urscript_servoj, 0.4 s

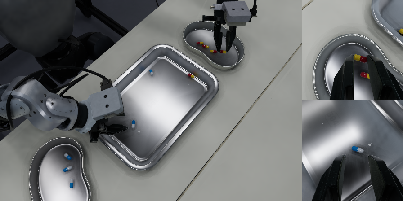R joints -38 -38 22 -20 31 72 26, 300 -59 35, 41 57 -71, 80 -60 -3, 29. L joints -57 62 -43 43 -34 22 -61, 366 244 46, 43 -49 -76, -73 -68 2, 16. Camera 483 -172 549, -29 33 -90, 77 64 -1
servoj([-0.6584, -0.6621, 0.3803, -0.3506, 0.5386, 1.2523, 0.4545]) # right
rq_move(164) # right
servoj([-0.9975, 1.0864, -0.7544, 0.7546, -0.5936, 0.3857, -1.0643]) # left
rq_move(204) # left

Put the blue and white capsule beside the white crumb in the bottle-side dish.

servoj([-0.6840, -0.5996, 0.4660, -0.2139, 0.4659, 1.1376, 0.4455]) # right
rq_move(161) # right
servoj([-0.9702, 1.0350, -0.7636, 0.8325, -0.5705, 0.3103, -1.0454]) # left
rq_move(227) # left
